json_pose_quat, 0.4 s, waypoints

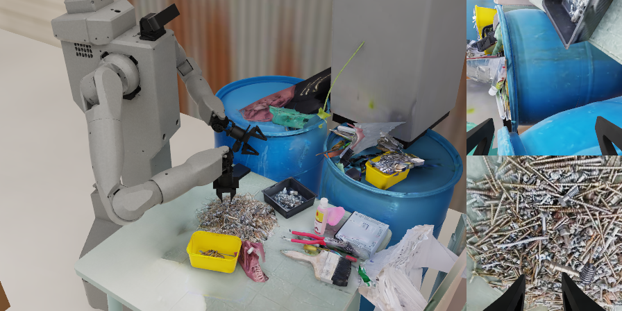R 405 -70 93, 1 3 -100, 92 38 2, 32. L 444 252 163, 93 0 -37, -37 1 -93, 89. Camera 949 -1442 1317, -29 77 -56, 94 35 0
{"right": {"position": [0.405, -0.070, 0.093], "rotation": [0.003, -0.557, -0.831, -0.015], "gripper": 0.032}, "left": {"position": [0.444, 0.252, 0.163], "rotation": [0.397, -0.584, 0.587, -0.395], "gripper": 0.089}}

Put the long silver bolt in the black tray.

{"right": {"position": [0.406, -0.060, 0.093], "rotation": [0.000, -0.534, -0.846, 0.001]}}
